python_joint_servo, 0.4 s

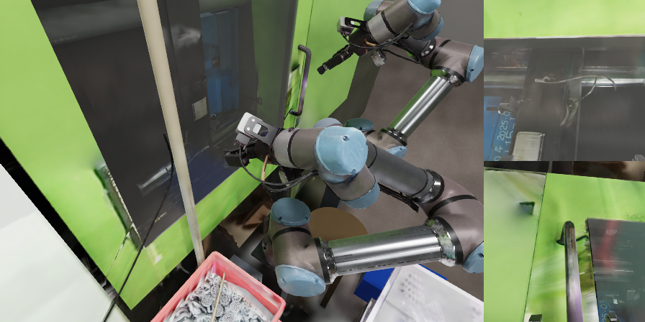R joints 157 -130 106 -90 -128 54, 129 -77 475, 71 6 -71, -9 100 0, 52. L joints 129 -163 135 -112 -133 25, 149 362 396, 87 -19 -46, 16 98 -9, 88. Camera -177 767 780, 47 -60 -64, -79 -62 0
right.servo_j([2.744, -2.270, 1.843, -1.574, -2.240, 0.947])
right.gripper.move(0.052)
left.servo_j([2.249, -2.846, 2.355, -1.952, -2.329, 0.432])
left.gripper.move(0.088)

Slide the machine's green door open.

right.servo_j([2.611, -2.266, 1.870, -1.693, -2.179, 0.800])
